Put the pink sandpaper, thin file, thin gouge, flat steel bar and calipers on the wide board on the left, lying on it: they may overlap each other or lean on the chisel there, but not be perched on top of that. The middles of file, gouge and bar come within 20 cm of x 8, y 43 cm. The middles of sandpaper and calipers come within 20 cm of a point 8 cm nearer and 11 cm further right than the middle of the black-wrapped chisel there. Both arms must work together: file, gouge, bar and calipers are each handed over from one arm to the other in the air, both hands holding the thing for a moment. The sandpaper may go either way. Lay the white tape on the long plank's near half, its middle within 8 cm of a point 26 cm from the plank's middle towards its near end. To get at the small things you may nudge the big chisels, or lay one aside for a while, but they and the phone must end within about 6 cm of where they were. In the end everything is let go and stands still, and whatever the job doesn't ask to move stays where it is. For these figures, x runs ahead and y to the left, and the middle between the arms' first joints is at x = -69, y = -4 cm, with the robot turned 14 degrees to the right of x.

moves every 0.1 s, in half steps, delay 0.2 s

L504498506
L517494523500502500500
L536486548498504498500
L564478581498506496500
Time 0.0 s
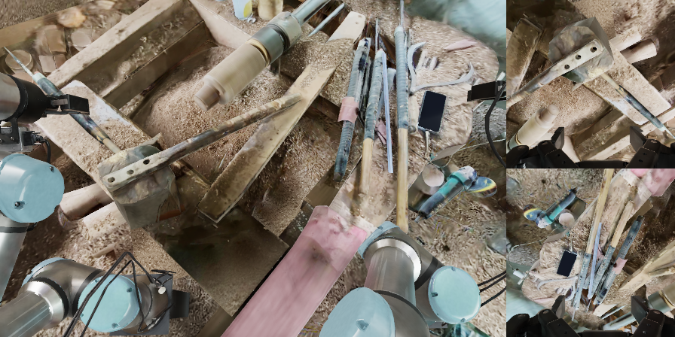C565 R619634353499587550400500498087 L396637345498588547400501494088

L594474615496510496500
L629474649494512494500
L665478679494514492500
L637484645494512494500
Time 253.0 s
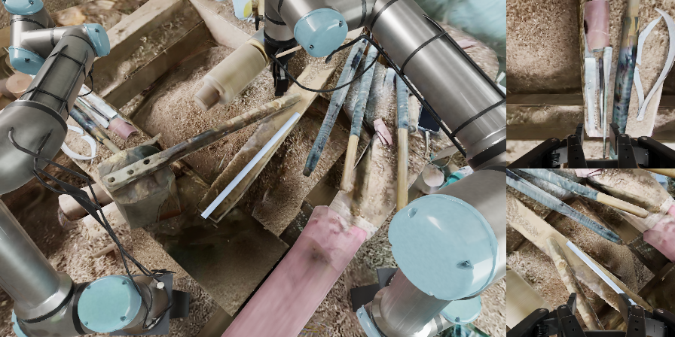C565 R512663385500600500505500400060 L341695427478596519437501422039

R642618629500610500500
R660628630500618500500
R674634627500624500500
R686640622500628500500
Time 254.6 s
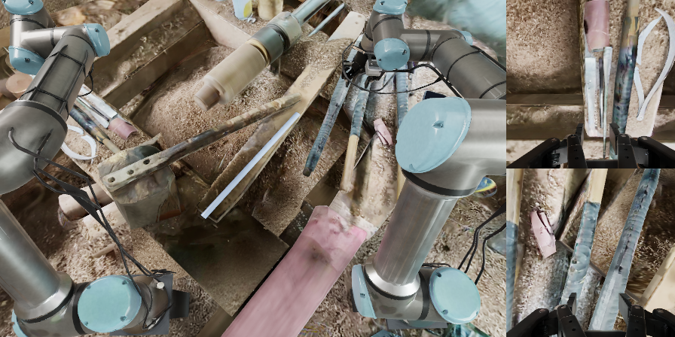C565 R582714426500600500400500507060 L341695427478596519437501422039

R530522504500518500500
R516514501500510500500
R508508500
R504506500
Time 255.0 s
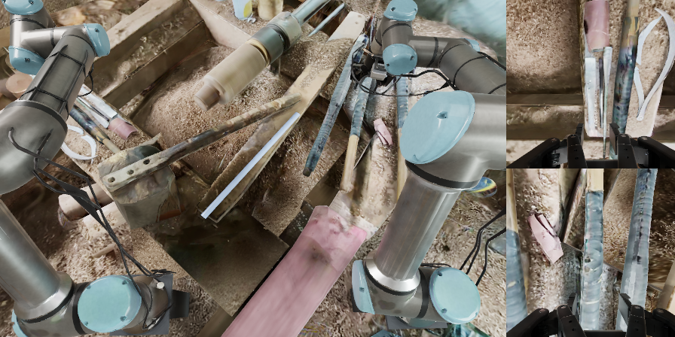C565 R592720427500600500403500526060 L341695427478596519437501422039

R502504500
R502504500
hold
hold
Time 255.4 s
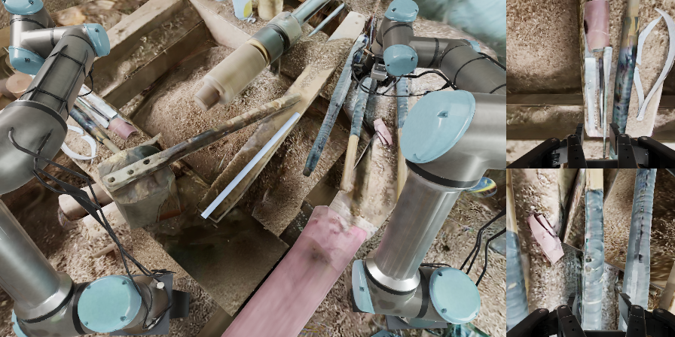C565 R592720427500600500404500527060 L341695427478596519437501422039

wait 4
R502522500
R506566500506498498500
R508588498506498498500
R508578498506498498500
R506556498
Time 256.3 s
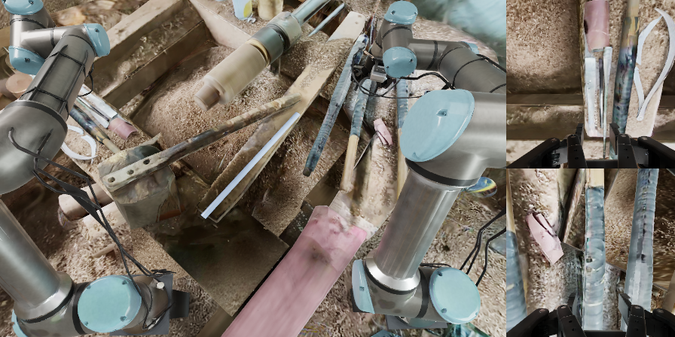C565 R593723427500600501404500528060 L341695427478596519437501422039

R504532498
R502516498
R500508498
hold
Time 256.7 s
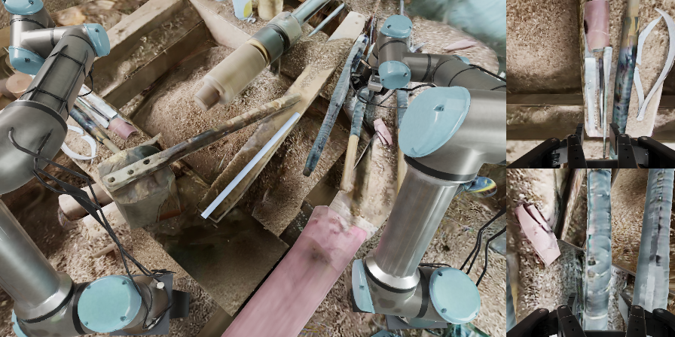C565 R594731427501600503404500527060 L341695427478596519437501422039

hold
hold
hold
hold
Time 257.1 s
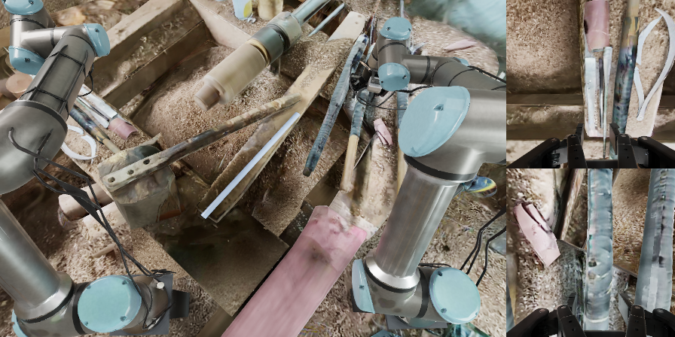C565 R594732427501600503404500527060 L341695427478596519437501422039

R500500502
R500502502
R500502502
R500504502
R500506502
R500508502
R500508502
R500508500
R500506500
hold
R500502500500500500460
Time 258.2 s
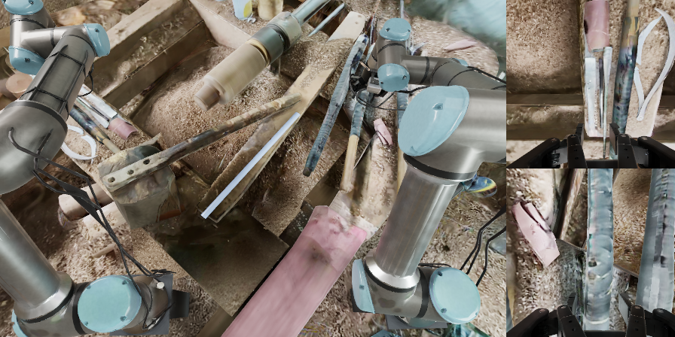C565 R594733427501600503404500527060 L341695427478596519437501422039

R500502500500500500460
R500502500500500500460
hold
R500500500500500500460
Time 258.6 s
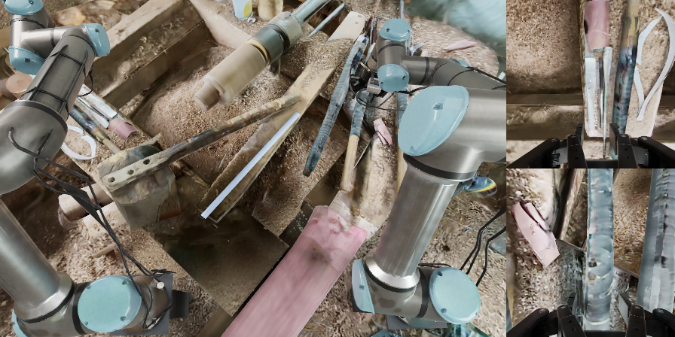C565 R594733427501600503404500527060 L341695427478596519437501422039

R500500500500500500463
R500500500500500500463
R500500500500500500463
hold
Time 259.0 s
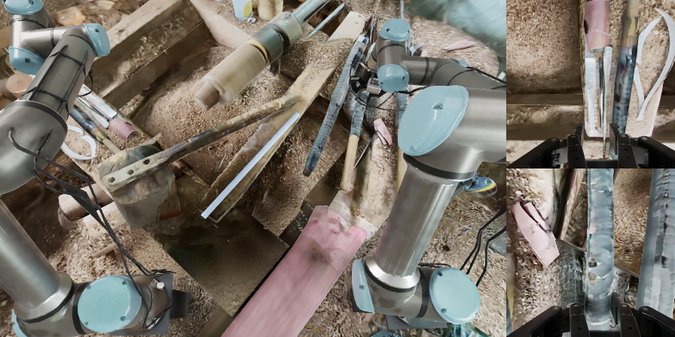C565 R594734427501600503404500527036 L341695427478596519437501422039

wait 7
R508492498
R514482495
R518478493
R528478491498498500490
R530480492
R532486492498496502490
R532490492
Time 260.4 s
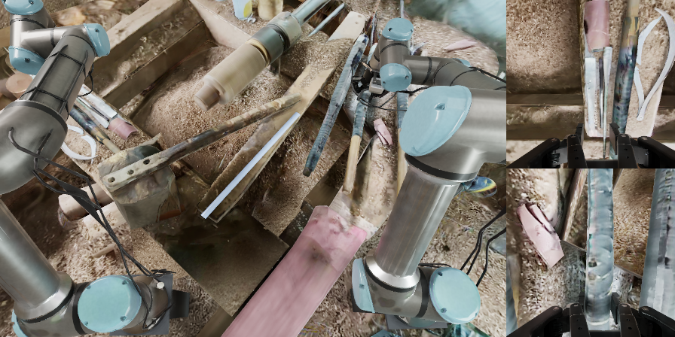C565 R595733426501600502404500527036 L341695427478596519437501422039

R530492494
R526492493500496500490
R524492495
R520492495
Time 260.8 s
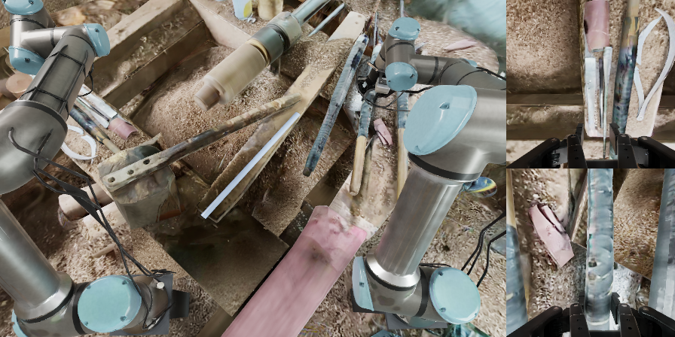C565 R599732425501600501403500525036 L341695427478596519437501422039

R518496497
R516498499500498500490
R512500499
R510502499
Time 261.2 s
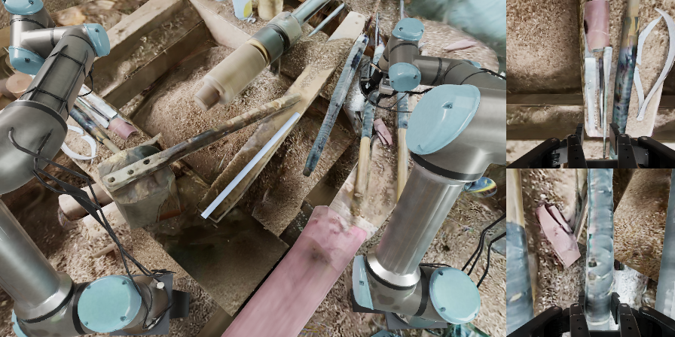C565 R602732424501600501403500524036 L341695427478596519437501422039

R510504499
R508506498
R508506500
R506506500
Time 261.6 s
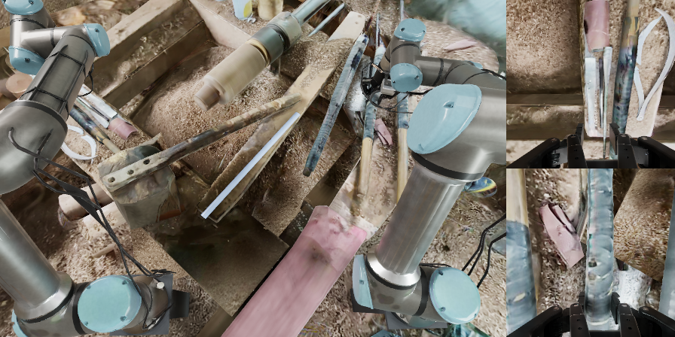C565 R603733424501600500403500524036 L341695427478596519437501422039

R504506500
R502506502
R502506502
R500506502
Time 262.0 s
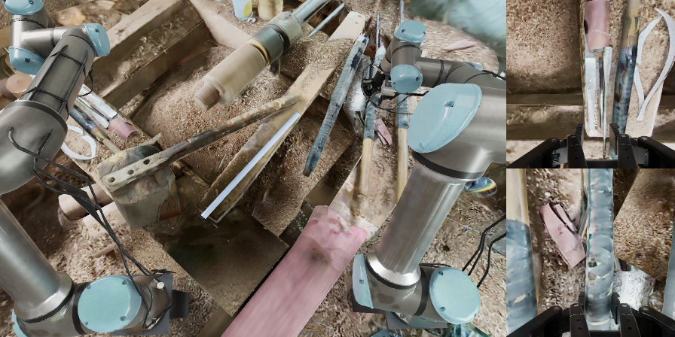C565 R604734424501600500403500524036 L341695427478596519437501422039

R500506502498500502490
R500506500
R500504500
R502504502
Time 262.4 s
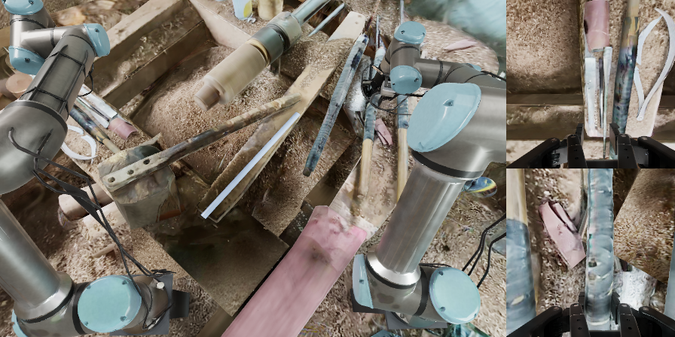C565 R604735423500600500403500524036 L341695427478596519437501422039

R502504502
R502502502
hold
hold
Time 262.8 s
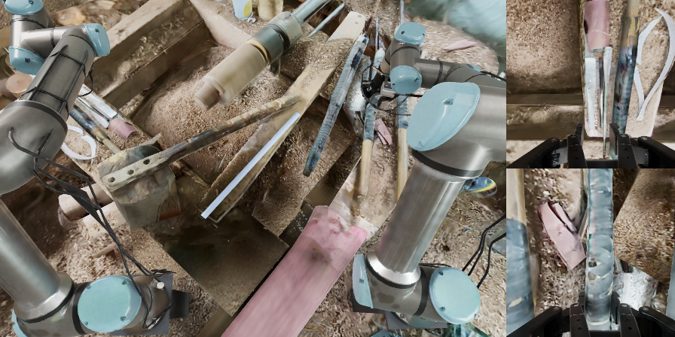C565 R604736423500600499403500524036 L341695427478596519437501422039

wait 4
R500500502500500500514
R500500502500500500509
R500500502500500500509
R500500502500500500509
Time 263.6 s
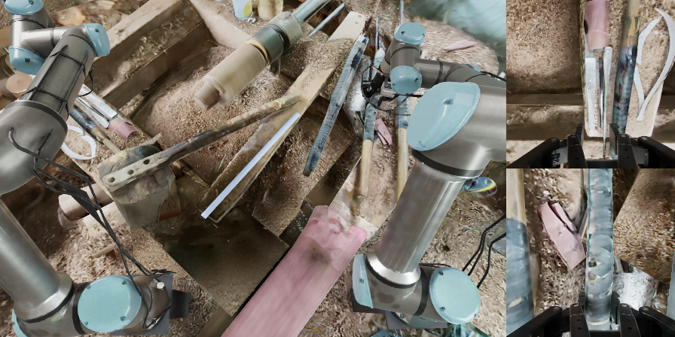C565 R604736423500600499403500524036 L341695427478596519437501422039

R500498502500500500507
hold
hold
hold
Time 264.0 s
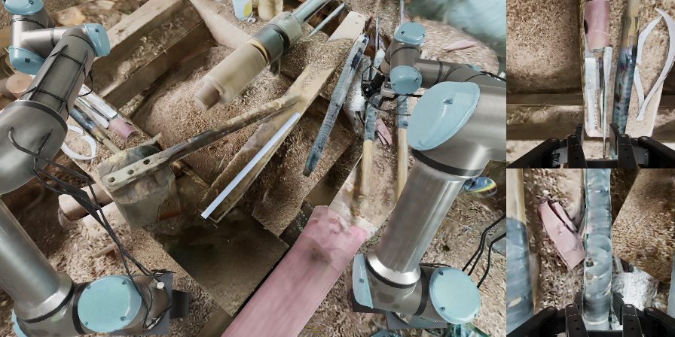C565 R604736424500600499403500524045 L341695427478596519437501422039

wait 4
R500488500
R500476500
R500464500
R500466500
R500462500
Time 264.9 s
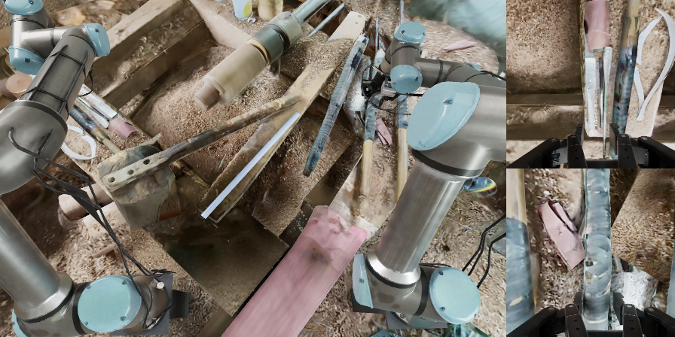C565 R604735424500600499403500524046 L341695427478596519437501422039

R500460500
R500454502
R500450502
R500458502
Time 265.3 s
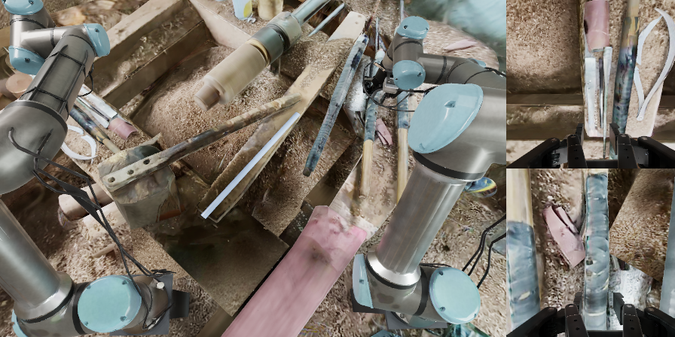C565 R604731424500600499403500524046 L341695427478596519437501422039

R500458500
R500456500
R500464500
R500472500502500500509
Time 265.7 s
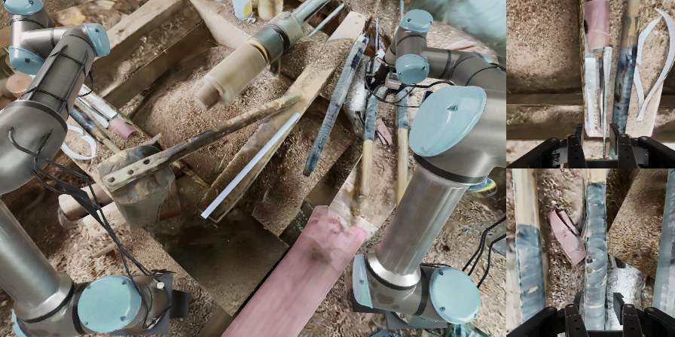C565 R604726424500600499403500524046 L341695427478596519437501422039

R500482500502500500509
R500490500502500500509
R500494500502500500509
hold
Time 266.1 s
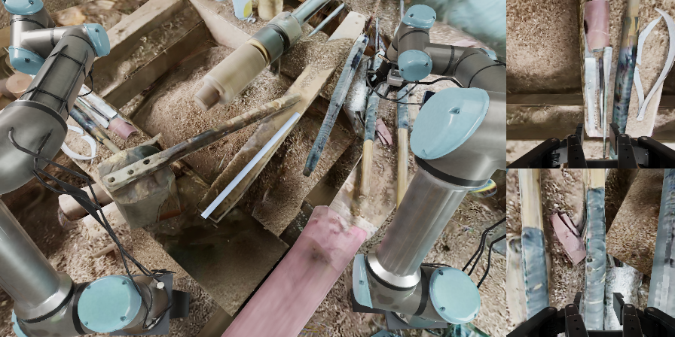C565 R604723424500600499403500524046 L341695427478596519437501422039

hold
hold
hold
hold
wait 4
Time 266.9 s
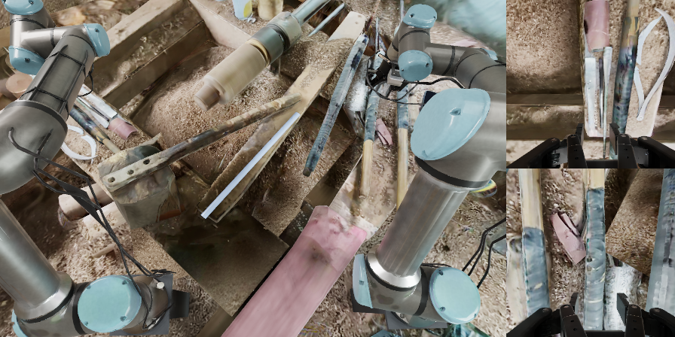C565 R604722424500600500403500524055 L341695427478596519437501422039

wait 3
R482502497500502498500
R432504489502508496500
R369508471506516494500
R308512452512522493500
R273514432516528493500
R272514422516528495500
R309512426514524497500
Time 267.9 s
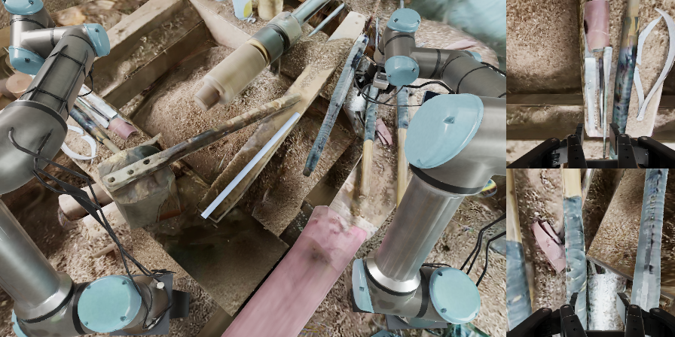C565 R591723421502600502404501529055 L341695427478596519437501422039

R369508445510516499500
R422504464506510500500
R459502480504506500500
R480500491
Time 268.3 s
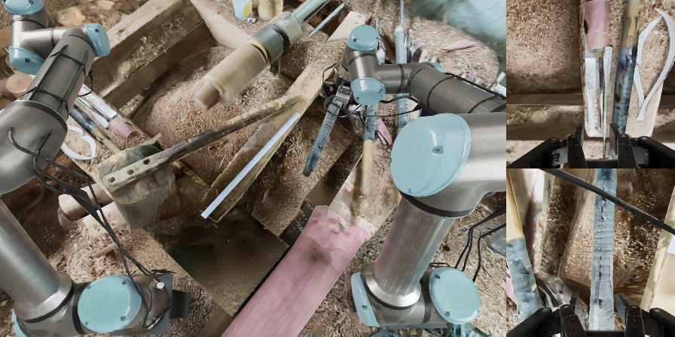C565 R567724413504600508408501538055 L341695427478596519437501422039

R490500495
R496500498
hold
hold
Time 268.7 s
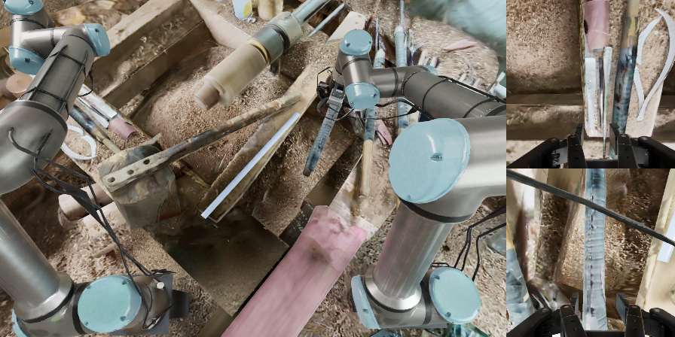C565 R564724411504600509408500540055 L341695427478596519437501422039

hold
R500532500
R504594500
R506626498
R506616496
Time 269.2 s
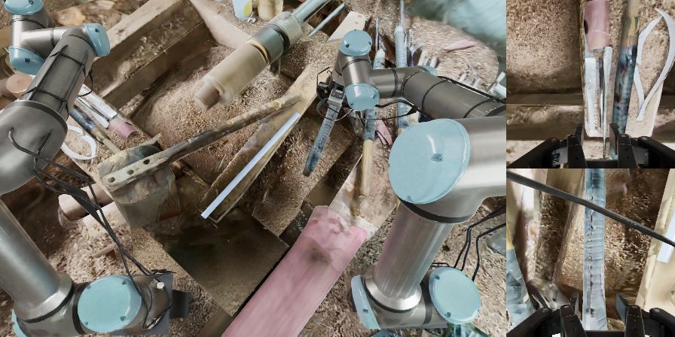C565 R564725411504599509408500540055 L341695427478596519437501422039

R504584496
R504550496
R502526498
R502514498
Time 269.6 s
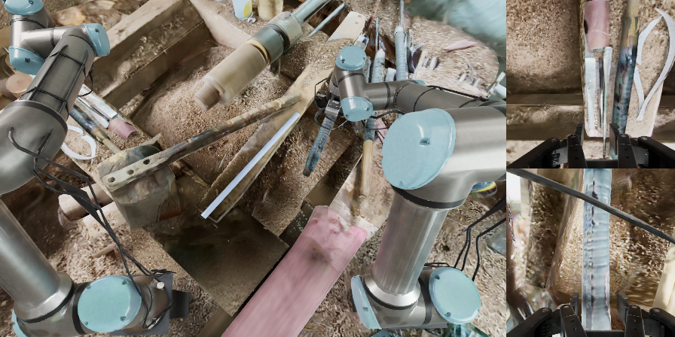C565 R564737411504599510408500540055 L341695427478596519437501422039

R502508500
R502506500
R502506500
R502506500
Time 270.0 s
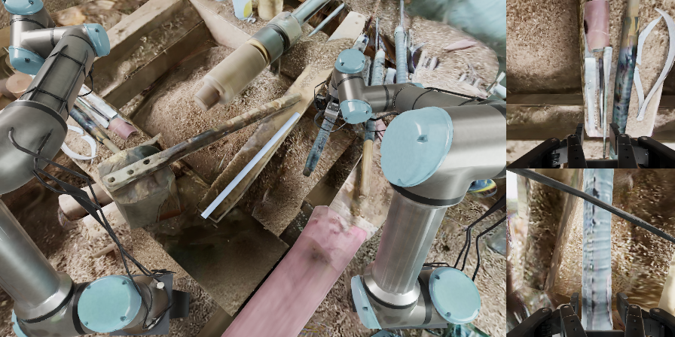C565 R564739411504599510408500540055 L341695427478596519437501422039

R502506500
R502504500
hold
hold
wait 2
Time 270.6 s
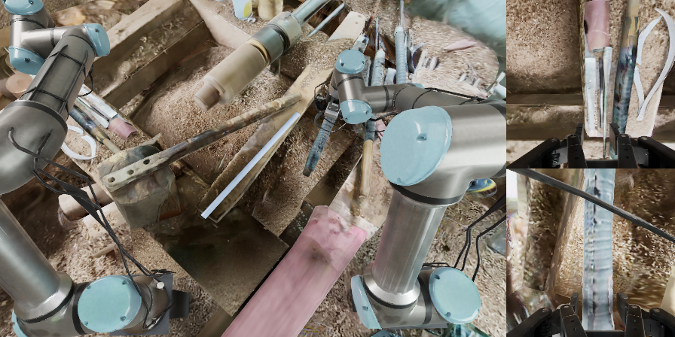C565 R564740411504599509408500540055 L341695427478596519437501422039

hold
R498500500
R498502500
R498504500
R498506500
R498508500
R498508500
R498508500
R498506500
R500504498
R500502498500500500460
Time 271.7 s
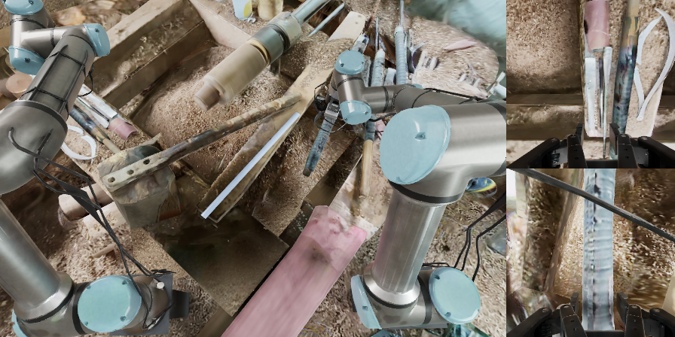C565 R564741411504599509408500540055 L341695427478596519437501422039

R500502498500500500460
R500502498500500500460
hold
R500500500500500500460
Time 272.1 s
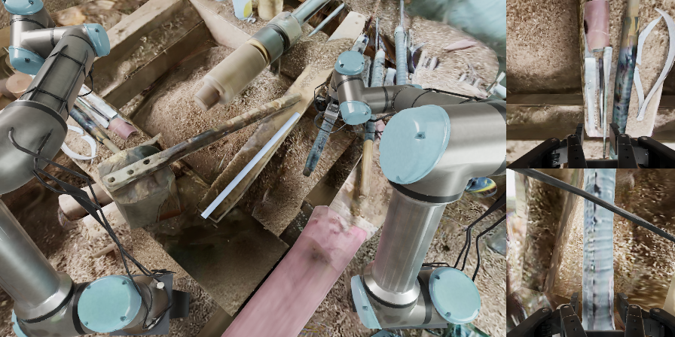C565 R564741411504599509408500540049 L341695427478596519437501422039

R500500500500500500460
R500500500500500500460
hold
hold
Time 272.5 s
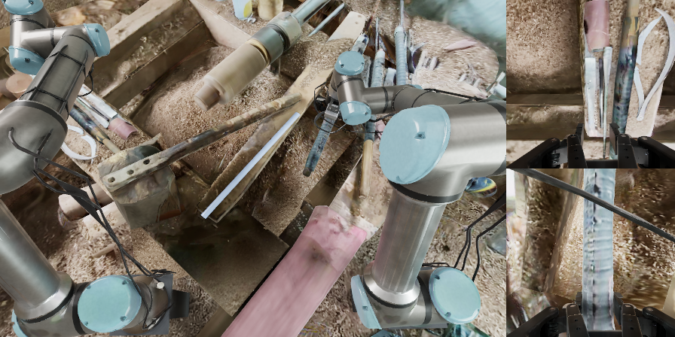C565 R564741411504599509408500540043 L341695427478596519437501422039

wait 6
R500488500
R500476500498500500490
R500470498
R500458500496500502490
R500450502
R500452502496500502490
R512458501496496502490
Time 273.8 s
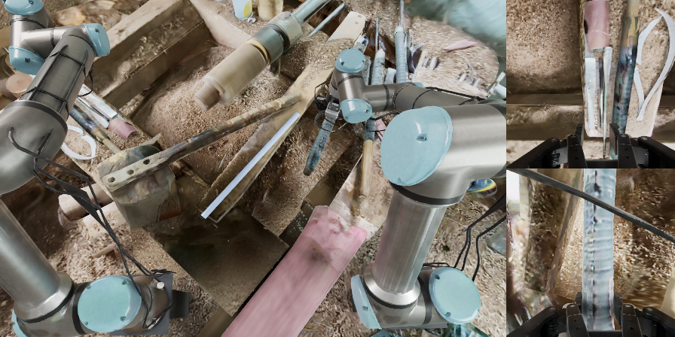C565 R564739410504600508408501540043 L341695427478596519437501422039

R522466497496494502490
R532472494496490502490
R534478494498492502490
R538482492498490502490
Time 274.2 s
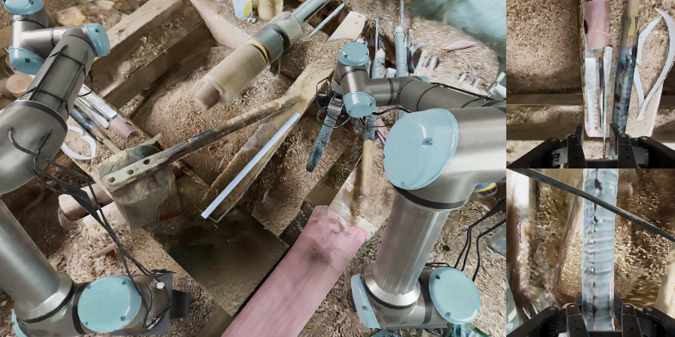C565 R565735410503600506408501539043 L341695427478596519437501422039

R541488490498490502490
R543490488498488502490
R543492488498488502490
R543494488498488502490
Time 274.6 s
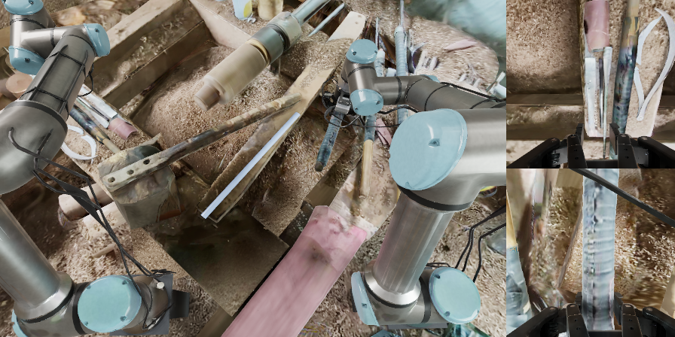C565 R569733409502600504407501536043 L341695427478596519437501422039

R534494492498490502490
R530496492498492502490
R526498493498492500490
R526502493498492500490
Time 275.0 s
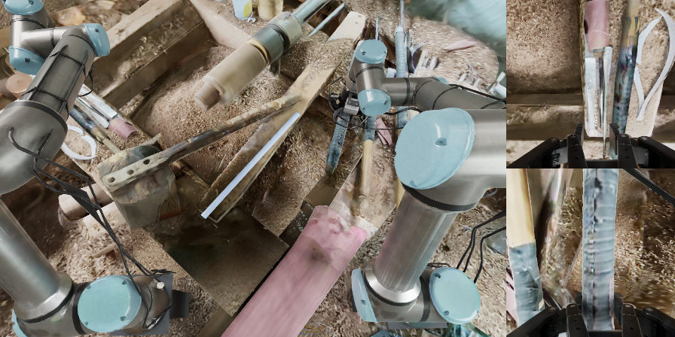C565 R574733407501600503405500531043 L341695427478596519437501422039

R524502493500492500490
R524502495500492500490
R518500497
R514502499
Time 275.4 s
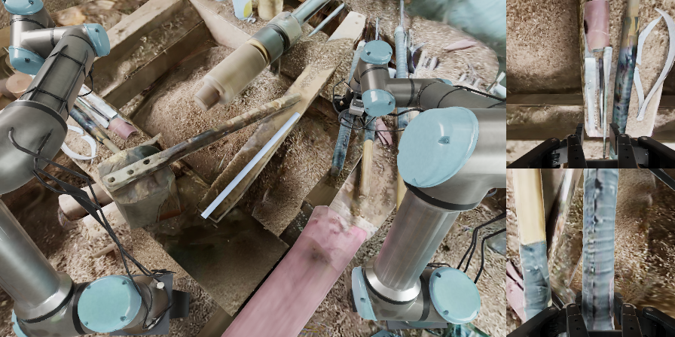C565 R578734406501600502404501527043 L341695427478596519437501422039

R508506500500498502490
R504508500
R502510502
R502512502
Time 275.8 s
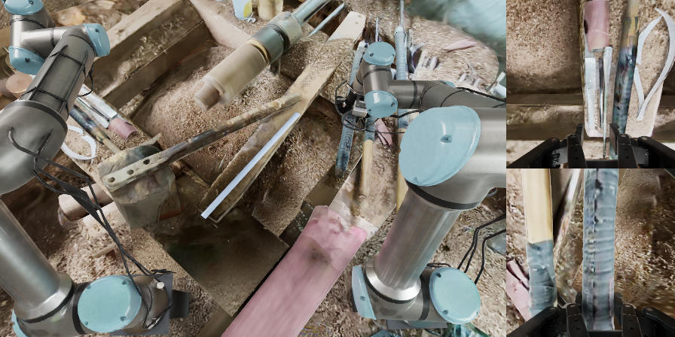C565 R580735406501600502403501526043 L341695427478596519437501422039

R502512500498500500490
R502510500
R502508500
R502508502
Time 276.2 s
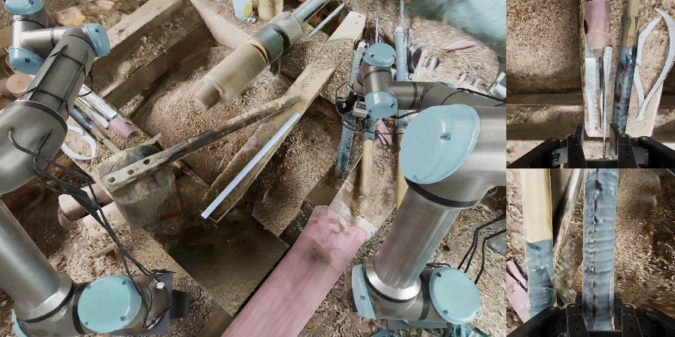C565 R580736406500600501403500525043 L341695427478596519437501422039

R500506502
R500506502
R500506502
R500506502
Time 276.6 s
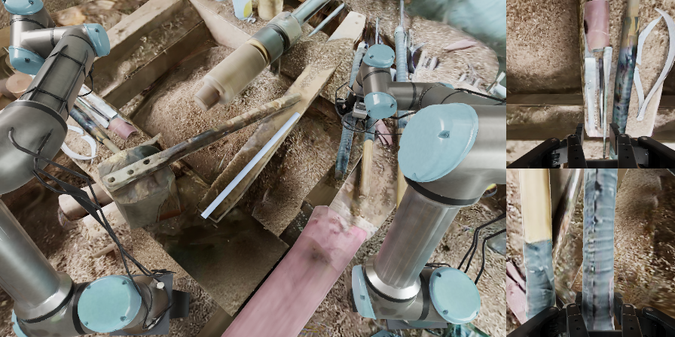C565 R580737405501600501403500525043 L341695427478596519437501422039

R500506504
R500506502500500500490
R500506502
R500506502
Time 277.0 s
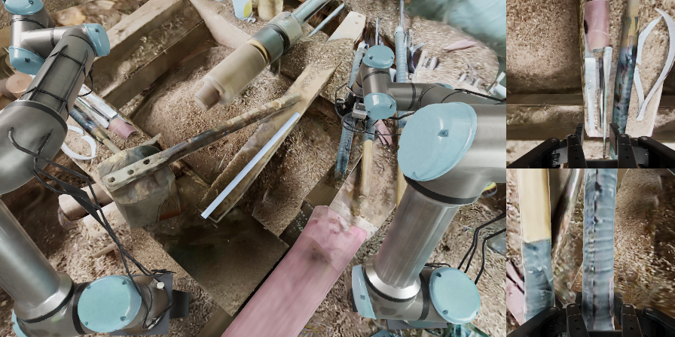C565 R580738405501600500403500526043 L341695427478596519437501422039

R500508502
R500506502
R500504502
hold
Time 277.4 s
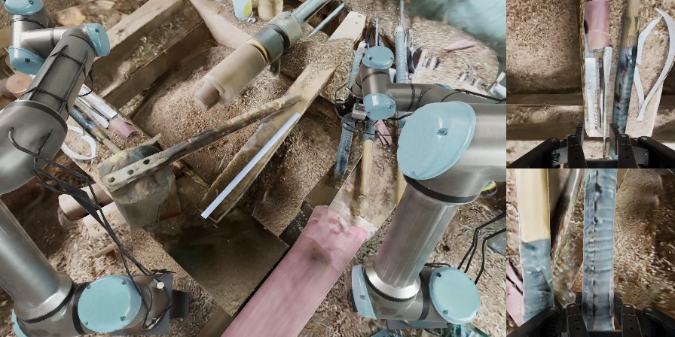C565 R580739405501600500403501526043 L341695427478596519437501422039

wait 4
R500502502498500502514
R500500502498500502511
R500500502498500502511
R500500502500500500511
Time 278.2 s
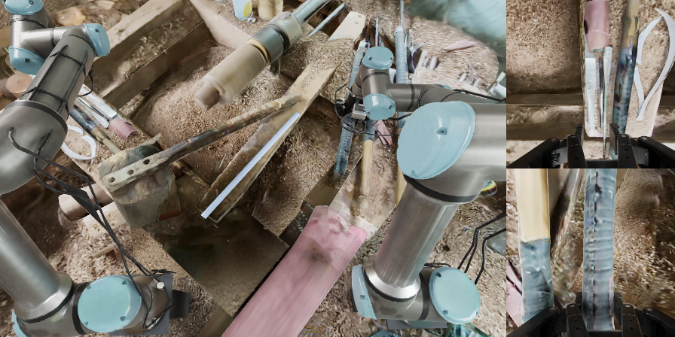C565 R580739405501600500403501526043 L341695427478596519437501422039

R500500502500500500508
hold
hold
hold
